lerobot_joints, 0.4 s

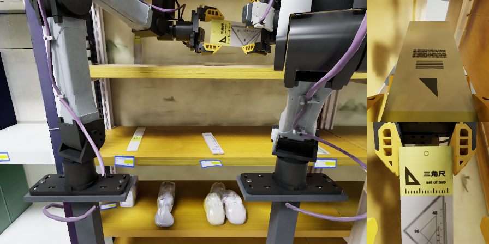R joints -26 42 48 -15 -66 -92, 246 -181 370, 76 65 -7, 13 -5 99, 92. L joints -30 89 71 13 63 -94, 287 -106 366, -5 -100 -3, 14 -4 99, 73. Camera -413 2 293, 96 0 -29, 0 -100 0
{"right_j1.pos": -25.7, "right_j2.pos": 41.7, "right_j3.pos": 47.8, "right_j4.pos": -15.4, "right_j5.pos": -66.1, "right_j6.pos": -91.6, "right_grip.pos": 99, "left_j1.pos": -30.1, "left_j2.pos": 89.1, "left_j3.pos": 71.2, "left_j4.pos": 13.3, "left_j5.pos": 62.8, "left_j6.pos": -94.0, "left_grip.pos": 79}

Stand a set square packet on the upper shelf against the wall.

{"right_j1.pos": -26.3, "right_j2.pos": 42.1, "right_j3.pos": 48.7, "right_j4.pos": -15.5, "right_j5.pos": -66.2, "right_j6.pos": -92.6, "right_grip.pos": 100, "left_j1.pos": -31.0, "left_j2.pos": 85.9, "left_j3.pos": 69.5, "left_j4.pos": 12.8, "left_j5.pos": 63.9, "left_j6.pos": -93.7, "left_grip.pos": 73}
